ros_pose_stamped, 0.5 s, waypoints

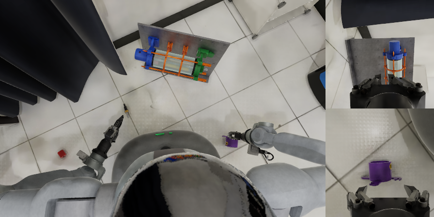R 157 -377 118, 4 5 -100, 24 97 5, 84. L 266 195 321, 84 -49 -22, 21 -9 97, 14. Camera 123 19 1268, 18 -1 -98, -6 -100 0
right_pose: {position: {x: 0.1571, y: -0.3774, z: 0.1178}, orientation: {x: 0.120, y: 0.992, z: 0.025, w: 0.017}}
right_gripper: {position: 0.0844}
left_pose: {position: {x: 0.2661, y: 0.1955, z: 0.3208}, orientation: {x: 0.672, y: 0.399, z: 0.303, w: 0.545}}
left_gripper: {position: 0.0142}

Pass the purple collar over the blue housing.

right_pose: {position: {x: 0.1432, y: -0.3844, z: 0.1071}, orientation: {x: 0.102, y: 0.995, z: -0.002, w: 0.003}}
right_gripper: {position: 0.0856}
left_pose: {position: {x: 0.2660, y: 0.1957, z: 0.3208}, orientation: {x: 0.672, y: 0.399, z: 0.303, w: 0.545}}
left_gripper: {position: 0.0146}
